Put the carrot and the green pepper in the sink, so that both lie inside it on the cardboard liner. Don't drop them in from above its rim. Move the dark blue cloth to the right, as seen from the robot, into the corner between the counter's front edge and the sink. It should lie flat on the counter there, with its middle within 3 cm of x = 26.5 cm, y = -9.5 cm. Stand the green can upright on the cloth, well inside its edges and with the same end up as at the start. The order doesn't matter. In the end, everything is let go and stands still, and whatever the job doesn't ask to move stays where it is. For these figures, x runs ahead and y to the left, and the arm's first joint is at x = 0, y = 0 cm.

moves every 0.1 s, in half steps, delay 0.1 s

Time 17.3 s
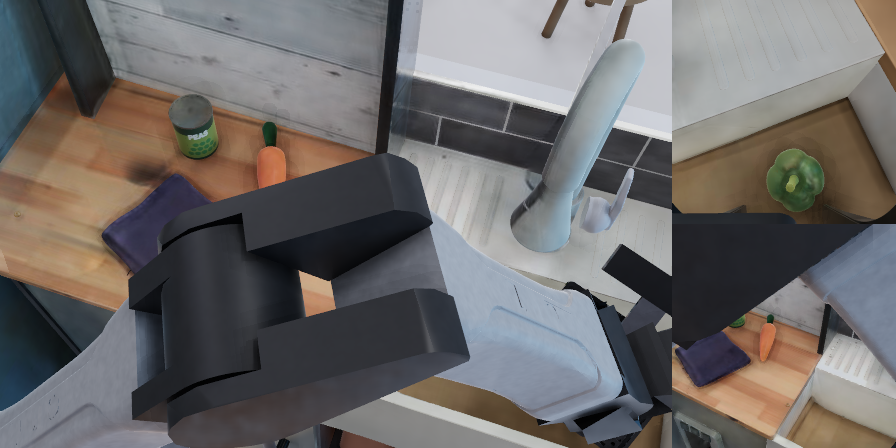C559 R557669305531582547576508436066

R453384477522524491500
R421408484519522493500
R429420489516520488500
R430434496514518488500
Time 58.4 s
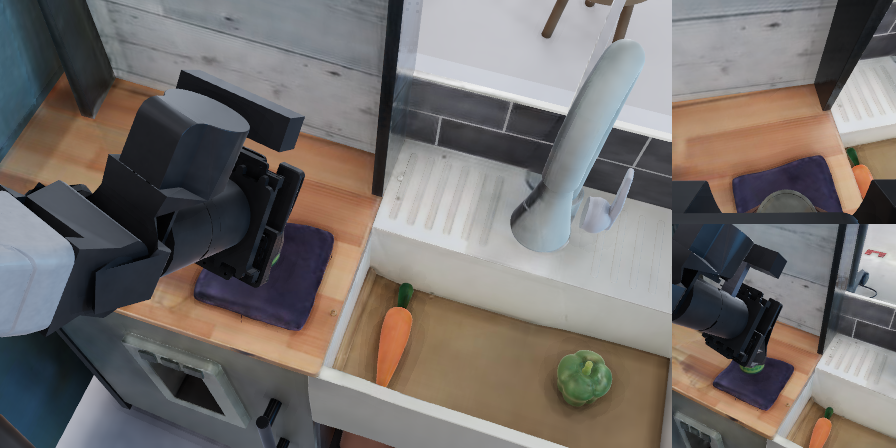C559 R485646334536569562586500450038

R500508498
R500512502
R500518502
R498524500
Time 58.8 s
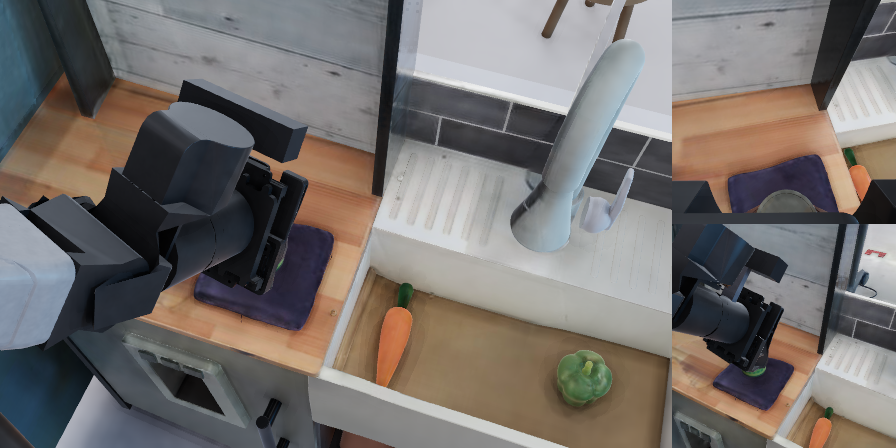C559 R485647333537567564586500450038

R498528498
R496526497
R496518497
R498512498
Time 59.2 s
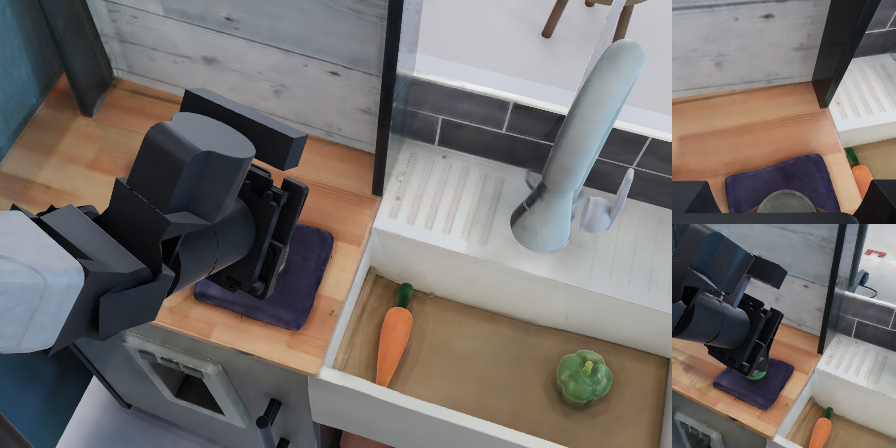C559 R485649333537567564587500450037

R498510500
R498510500
R498510500
R498508500
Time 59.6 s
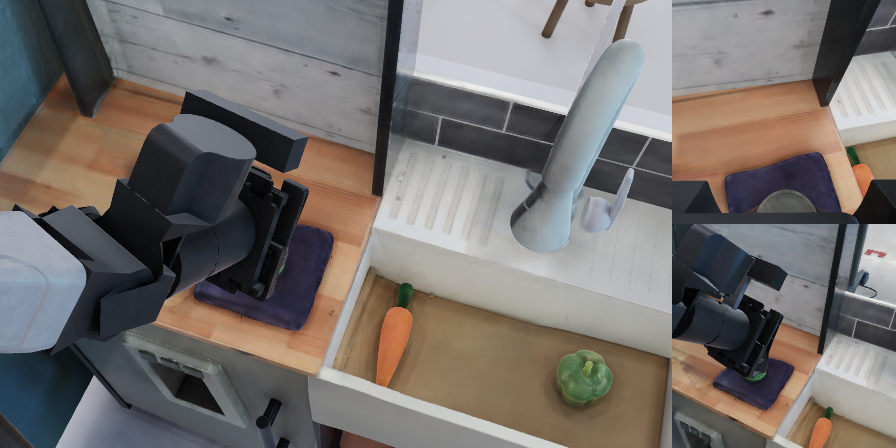C559 R485650333537568564587500450037

R500504500
hold
hold
hold
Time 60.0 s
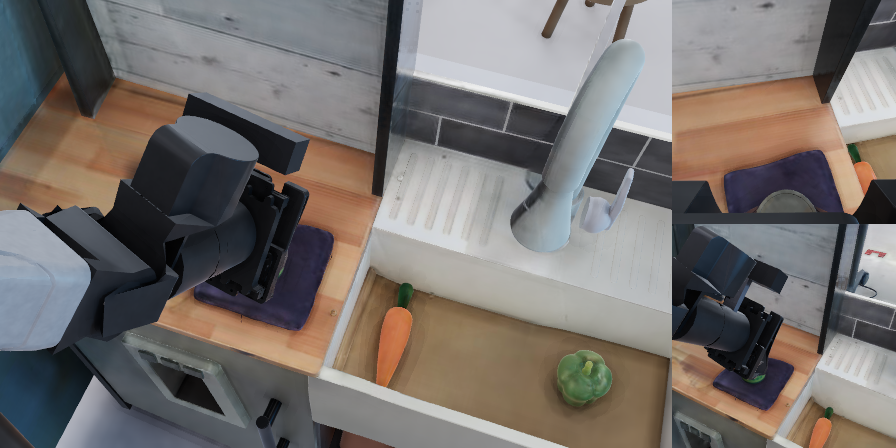C559 R485650333536569563587501450037

hold
R500500500500500500535
R500500500500500500535
R500500500500500500525
hold
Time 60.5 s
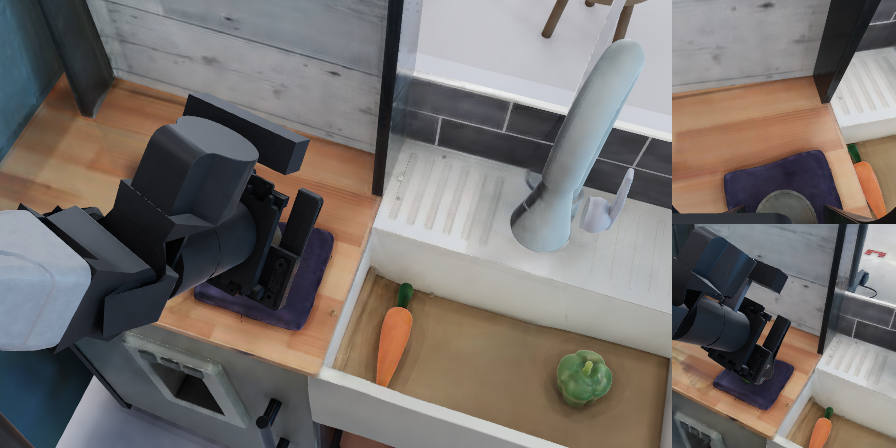C559 R485650333536569563587501450070

hold
hold
hold
hold
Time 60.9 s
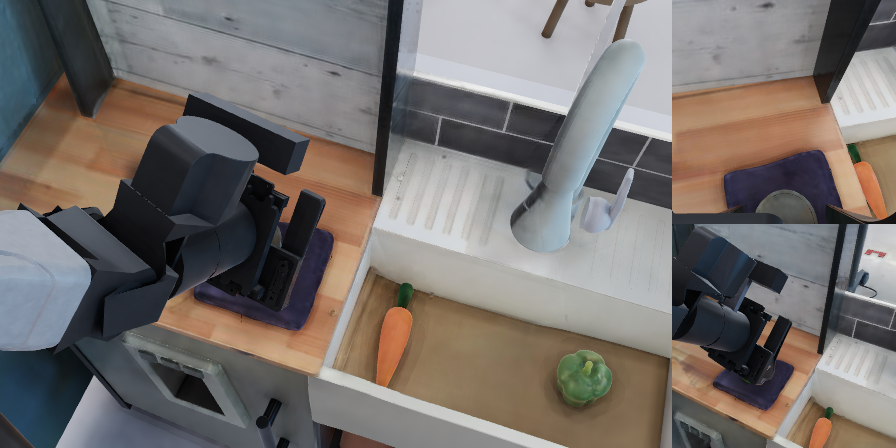C559 R485650333536569563587501450072

hold
R490480484
R481460467
R482436461503502496500
R489424464505506495500
R497420469498520500500
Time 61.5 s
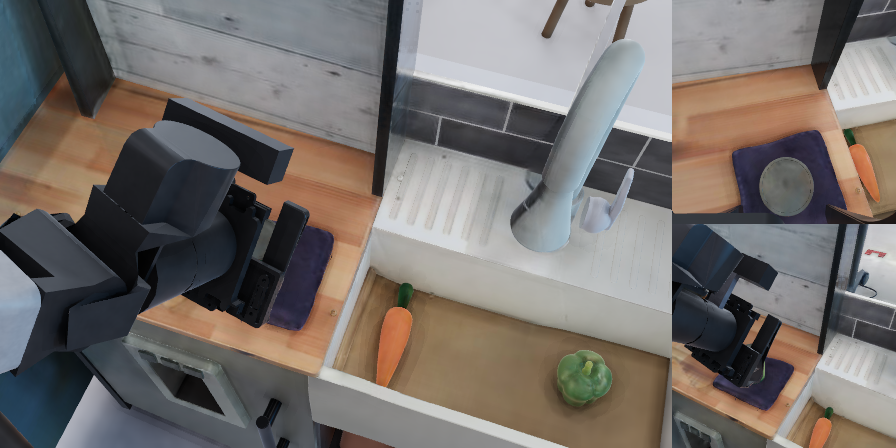C559 R480646326535572560586501449072

R510406477496532499500
R522398487499538496500
R524406489499540496500
R519434495501530494500
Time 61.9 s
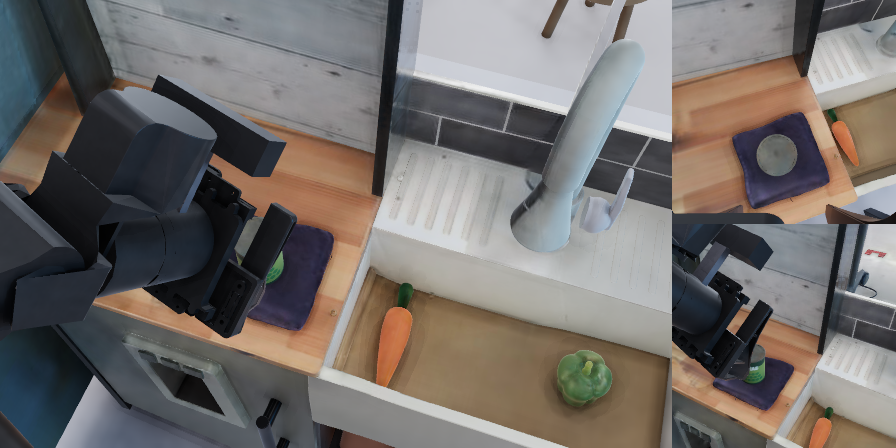C559 R479636320538577551579501439072

R518458503503520492500
R512472502505512495500
R508476503505508495500
R507476505505506495500
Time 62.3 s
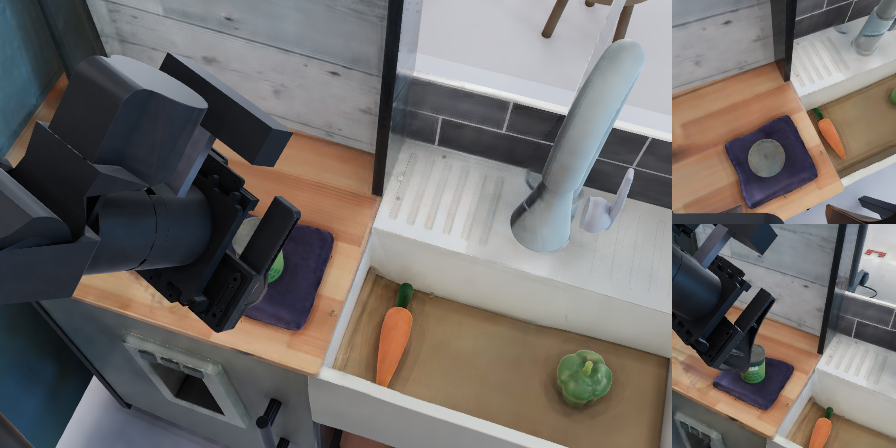C559 R480632319543577547574500433072

R507476505505506495500
R505478505503504496500
R503484505
R502492502
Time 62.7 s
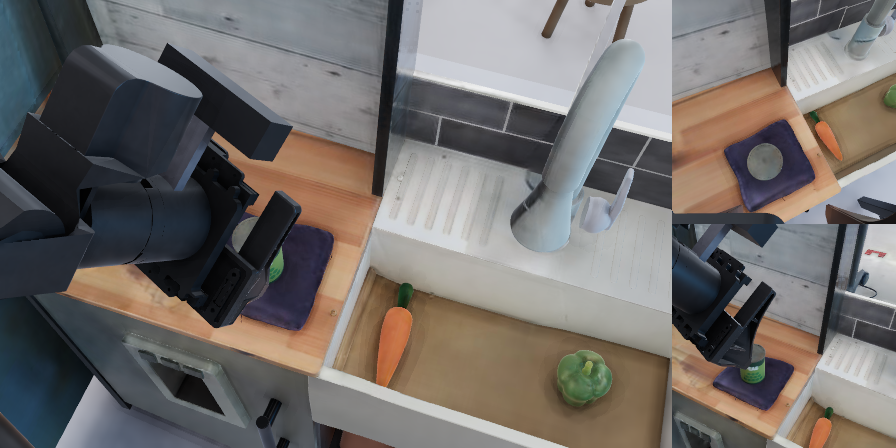C559 R481630319545576547572500431072

hold
hold
hold
hold
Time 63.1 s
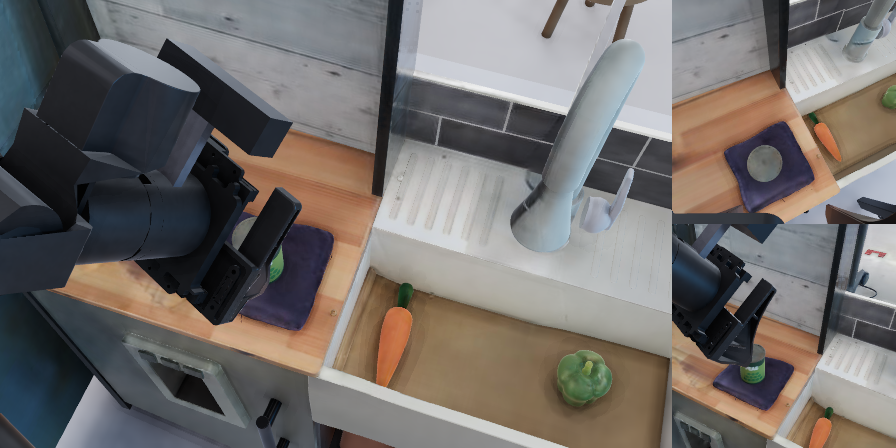C559 R481629319546576546572500430072

hold
hold
hold
hold
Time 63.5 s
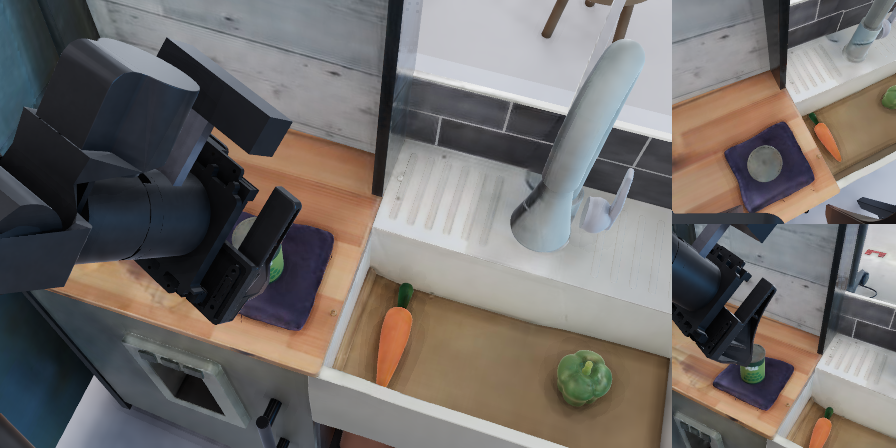C559 R481629319546576546572500430072

hold
hold
hold
hold
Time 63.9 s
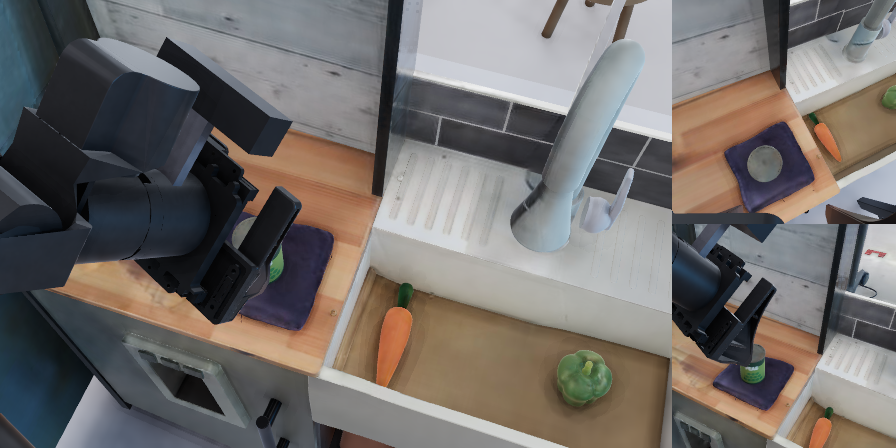C559 R481629319546576546572500430072

hold
hold
hold
hold
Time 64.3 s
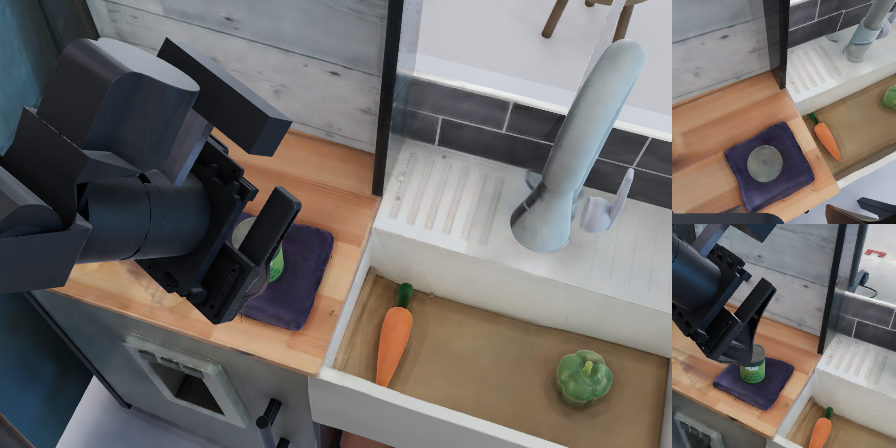C559 R481629319546576546572500430072

done
